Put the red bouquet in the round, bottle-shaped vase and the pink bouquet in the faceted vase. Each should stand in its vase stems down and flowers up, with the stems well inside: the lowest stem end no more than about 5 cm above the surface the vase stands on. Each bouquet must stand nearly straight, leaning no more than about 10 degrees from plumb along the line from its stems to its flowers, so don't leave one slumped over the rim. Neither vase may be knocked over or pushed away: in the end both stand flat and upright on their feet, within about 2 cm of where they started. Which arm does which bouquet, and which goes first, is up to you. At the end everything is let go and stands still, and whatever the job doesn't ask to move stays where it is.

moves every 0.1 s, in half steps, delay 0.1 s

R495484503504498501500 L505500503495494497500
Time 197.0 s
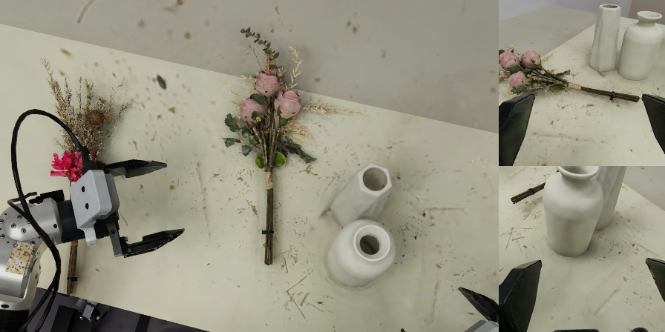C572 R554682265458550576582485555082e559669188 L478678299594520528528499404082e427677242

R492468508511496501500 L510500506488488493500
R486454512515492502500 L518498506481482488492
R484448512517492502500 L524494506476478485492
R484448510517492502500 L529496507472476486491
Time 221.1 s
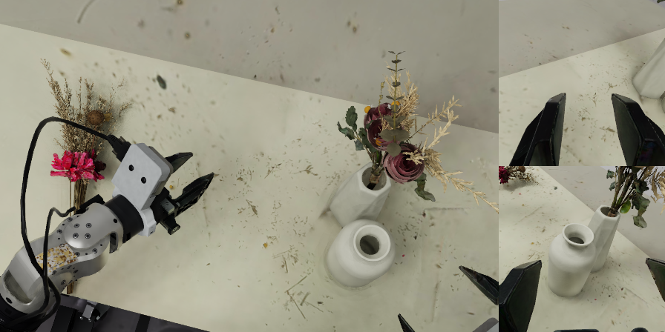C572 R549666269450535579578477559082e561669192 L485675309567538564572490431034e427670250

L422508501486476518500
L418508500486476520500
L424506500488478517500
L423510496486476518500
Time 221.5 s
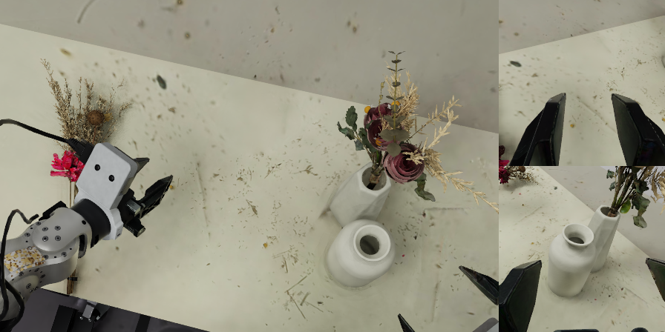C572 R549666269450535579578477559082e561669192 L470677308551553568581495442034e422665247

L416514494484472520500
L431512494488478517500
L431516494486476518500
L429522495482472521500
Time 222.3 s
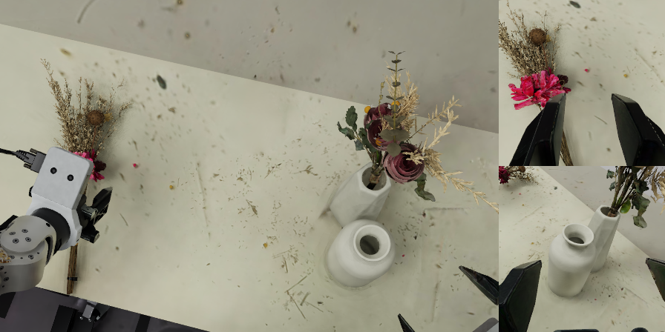C572 R549666269450535579578477559082e561669192 L451684306523571566593504463034e419660245

L467522500490482509500
L472518503491484506500e496488501
L477514506493486504500e498488500
L479514505495486503500
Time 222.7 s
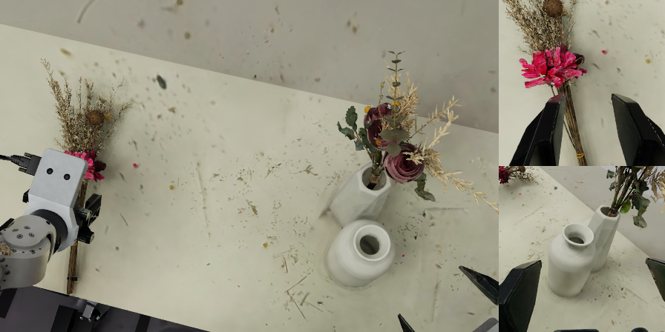C572 R549666269450535579578477559082e561669192 L446689305513578562595507471034e418660245

L483512506494486501500
L483510506497488503500
L483514504494488501500
L483512504497488503500
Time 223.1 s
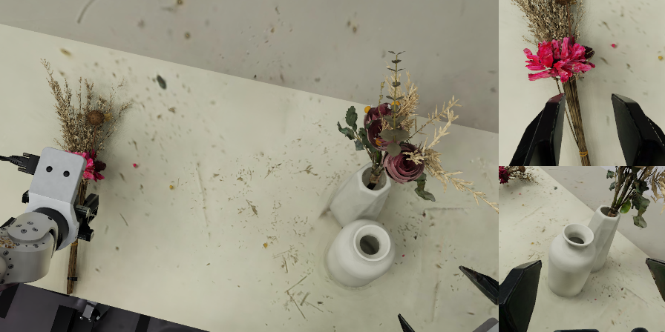C572 R549666269450535579578477559082e561669192 L445692305508580560597508476034e419659246

L487506505498490500500
L489500507500494500500
L491496506
L491496504
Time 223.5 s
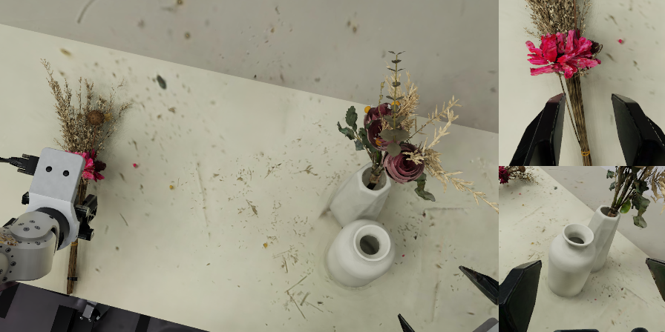C572 R549666269450535579578477559082e561669192 L444693305506581559597508478034e419660246

L491496504
L491496504
L491496504
L495498503
L496498501
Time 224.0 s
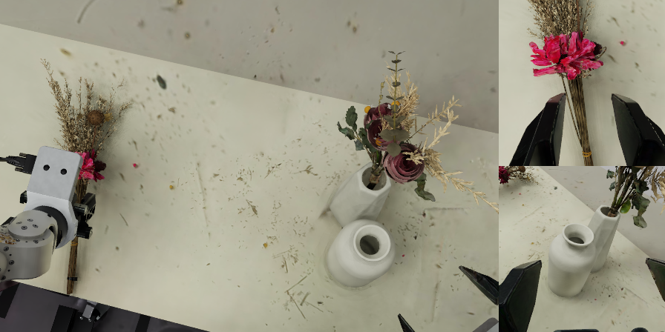C572 R549666269450535579578477559082e561669192 L443693306506581559598508479034e419659246

hold
hold
hold
hold
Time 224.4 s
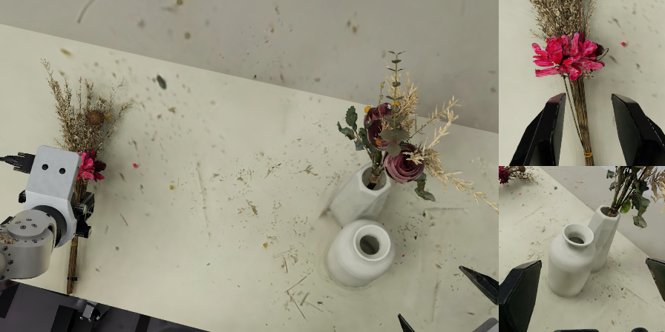C572 R549666269450535579578477559082e561669192 L443693306506580559598508480034e419660246

L495514503496494501500
L489526505492488502500
L486538512489482505500
L489540513487482505500
L493538512487486505500
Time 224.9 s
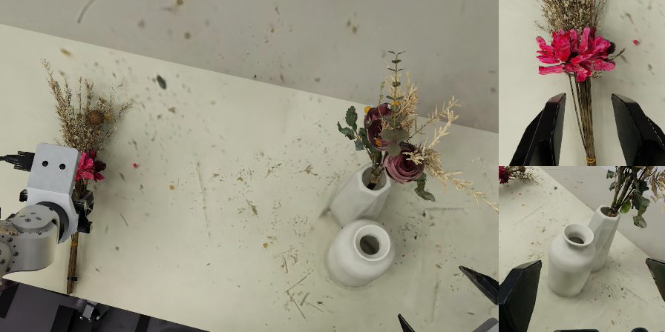C572 R549666269450535579578477559082e561669192 L441697308500583555599509488034e421661248

L494532510489488505500
L494528508491490504500e524524521
L496524507491490504500e523524519
L495512505495494505500
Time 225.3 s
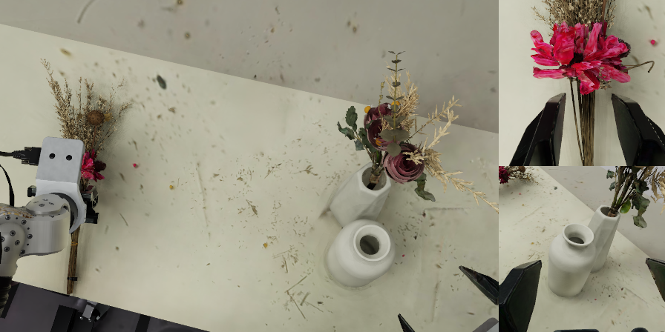C572 R549666269450535579578477559082e561669192 L441703309495587549599509494034e424664252

L496508507497496505500
L499514506
L502514510497498503500
L502514508
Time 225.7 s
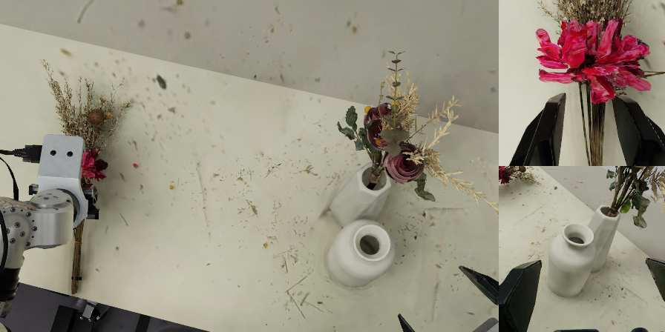C572 R549666269450535579578477559082e561669192 L439705311491587548599511497034e426665253

L505508505
L503504503
L507500502
L507500502
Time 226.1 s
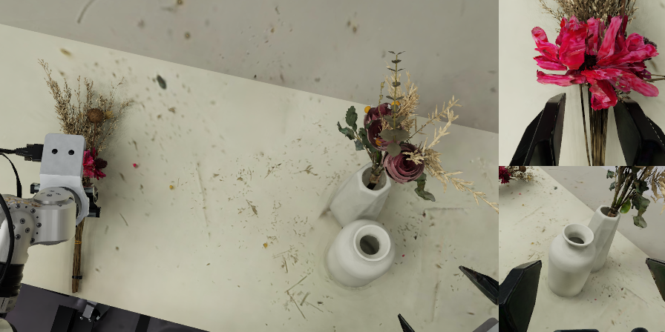C572 R549666269450535579578477559082e561669192 L439706311490588547599512498034e427666254

L509498502
L509498502500502500466
L507498502500502500466
L504500501500502500477
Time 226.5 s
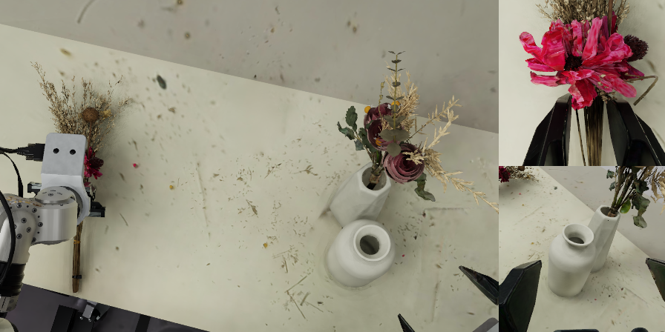C572 R549666269450535579578477559082e561669192 L440706311490588547599512497023e427666254

L502502500500500500478
L502500500500500500479
L500500500500500500479
hold
hold
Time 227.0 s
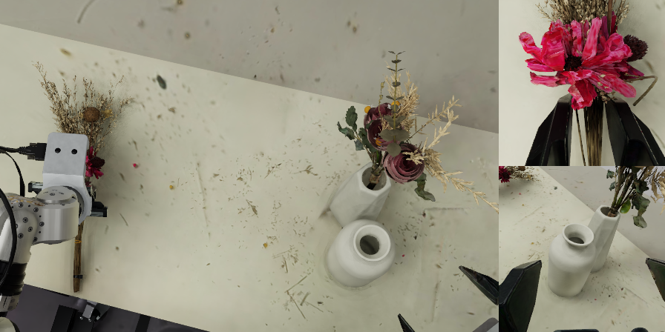C572 R549666269450535579578477559082e561669192 L440706311490588547599513497022e427666254

hold
hold
L500500500500500500521
L500500500500500500521
L500500500500500500516
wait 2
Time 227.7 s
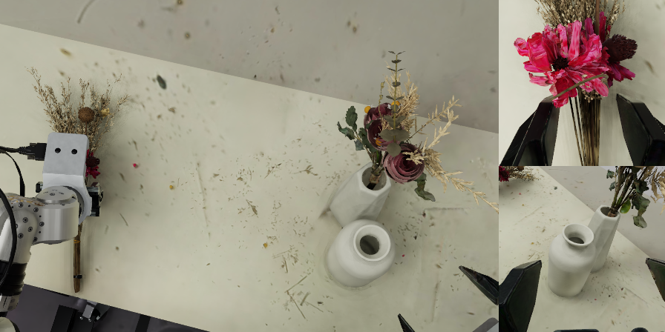C572 R549666269450535579578477559082e561669192 L440706311490588547599513497041e427666254

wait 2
L504500501
L509500502
L507500502
L506500501
hold
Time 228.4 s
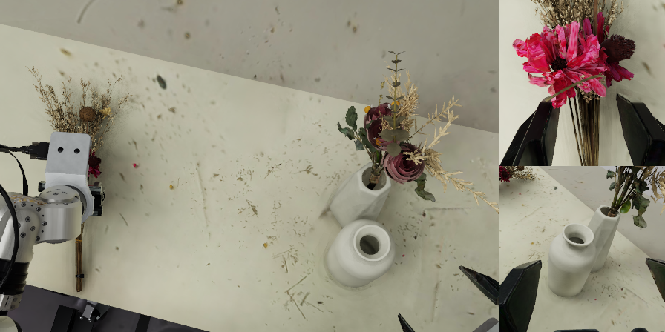C572 R549666269450535579578477559082e561669192 L440706311490588547599513497041e427666255

hold
hold
hold
hold
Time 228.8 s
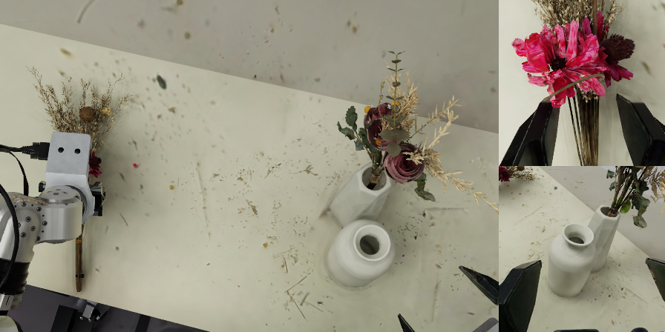C572 R549666269450535579578477559082e561669192 L441706311490588547599513497041e427666255

hold
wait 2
L499502502499500488500
L499502502498498476500
L495500503498496466500
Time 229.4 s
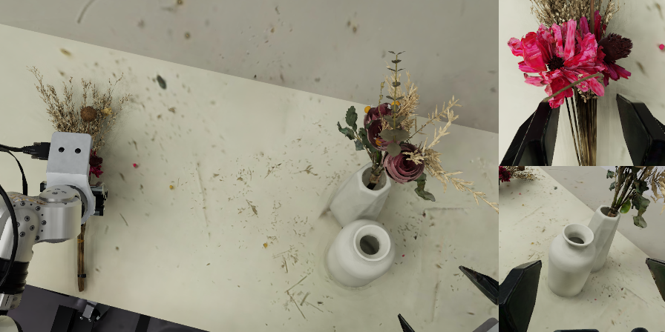C572 R549666269450535579578477559082e561669192 L442706312495588547600508496041e427666255

L490500502497494462500
L492502502497496462500
L492502502497496464500
L492502500499496478500
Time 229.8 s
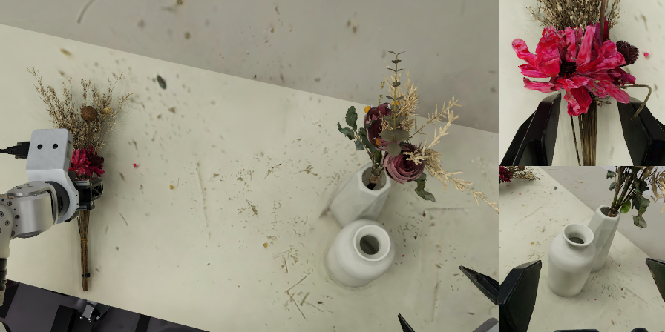C572 R549666269450535579578477559082e561669192 L442706312518588545598481499041e425664254

L490502500500496492500
L491502498
L491502498
L493502498
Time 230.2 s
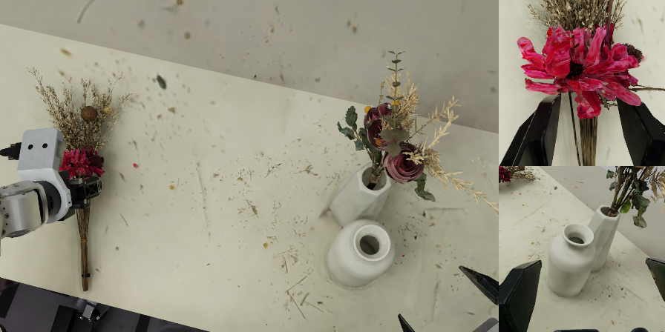C572 R549666269450535579578477559082e561669192 L442706312521587545597477500041e425663253

L494500499
L496500499
hold
hold
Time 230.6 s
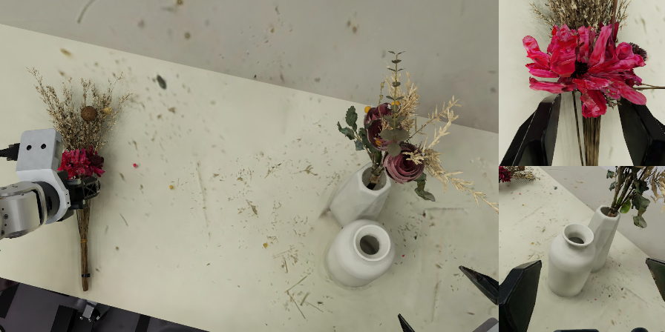C572 R549666269450535579578477559082e561669192 L441706312520587545597477501041e425663253

hold
hold
L502498500
L506496501
L506496501500500500494
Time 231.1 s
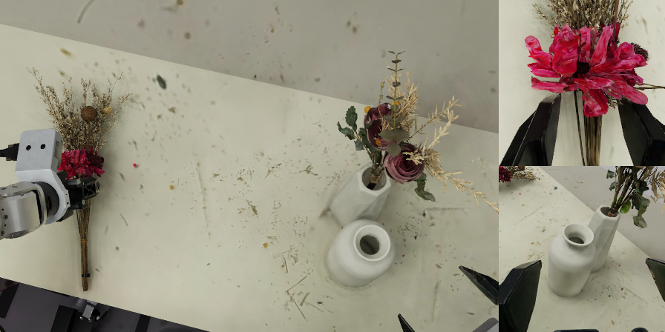C572 R549666269450535579578477559082e561669192 L441706312519587545598478501041e425663253

L510498500499502496494
L511498501
L509498502
L506500501
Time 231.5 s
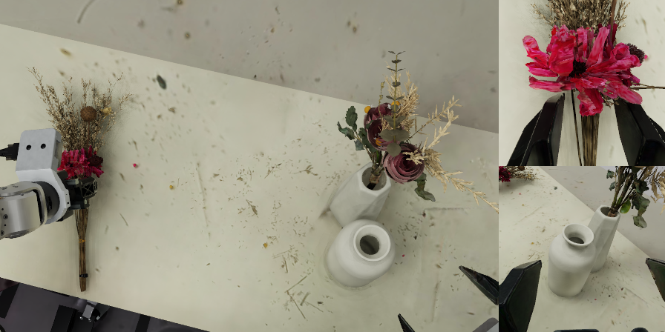C572 R549666269450535579578477559082e561669192 L441706312520587545598478500036e425663253

L504502499
L504500501500500500464
L502500501500500500464
L502500500500500500473
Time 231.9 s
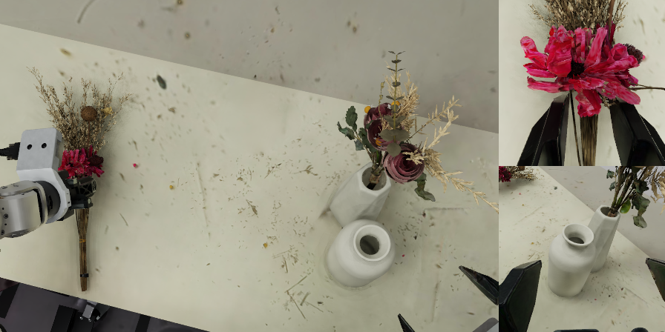C572 R549666269450535579578477559082e561669192 L442706312520587545598478500027e425663253

L502500500500500500474
L502500500500500500475
L502500500500500498475
hold
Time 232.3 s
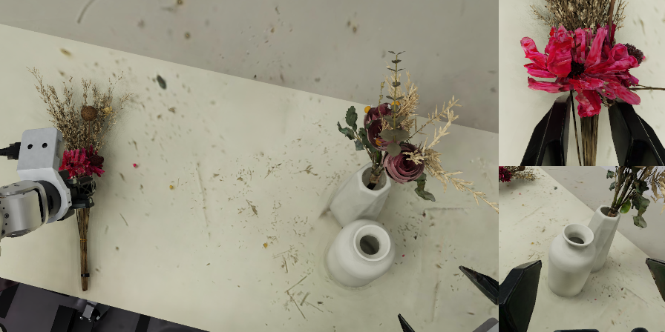C572 R549666269450535579578477559082e561669192 L442706312520587545598478500026e425663253

hold
hold
hold
L502484501508502500490
L503470503516504500490
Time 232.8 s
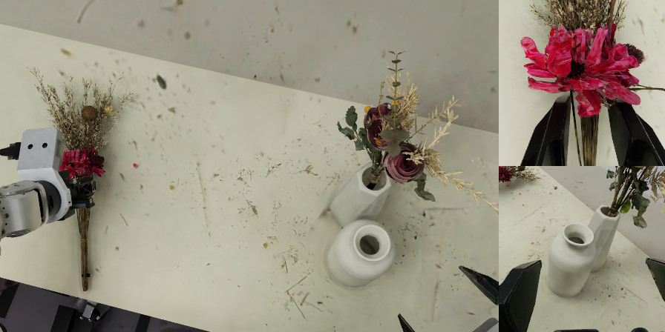C572 R549666269450535579578477559082e561669192 L442706312521587545597477500026e424663252

L515446509529508501490
L523428517537510501490
L543416522546512501490
L551412524548512501490e504522493
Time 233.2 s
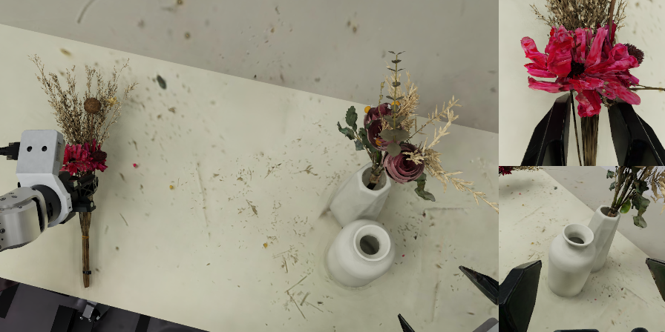C572 R549666269450535579578477559082e561669192 L446696313523578559597478490025e423665249

L563410522549512498490e515528501
L563412522549510500490
L566410519550506502490
L578408514549506500490
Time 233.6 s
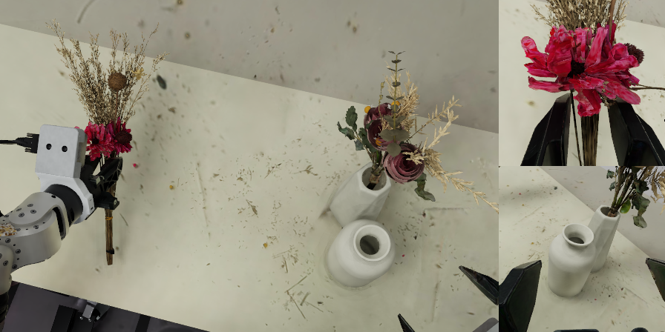C572 R549666269450535579578477559082e561669192 L459682317531558576595480477025e425669250

L587410503549506496490
L592414496547508497490
L598418488547508497490
L600418481545508497490
